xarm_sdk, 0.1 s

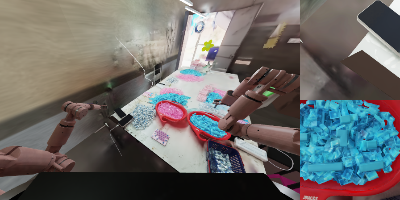R 488 -501 290, 35 -27 -90, -60 -80 1, 81. L 628 446 180, 73 2 -69, 2 -100 0, 81. Base. Camera 57 2 704, 80 1 -61, 1 -100 0
right.set_servo_cartesian([488.4, -501.4, 289.7, 179.4, -26.0, -36.4])
right.set_gripper_position(847)
left.set_servo_cartesian([628.1, 445.8, 180.0, -179.8, -46.6, 1.2])
left.set_gripper_position(847)
base.move(0.0, 0.0, 0.0)

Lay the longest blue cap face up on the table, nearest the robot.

right.set_servo_cartesian([489.4, -500.0, 284.9, 179.6, -25.2, -36.7])
left.set_servo_cartesian([628.3, 445.6, 180.2, -179.8, -46.6, 1.2])
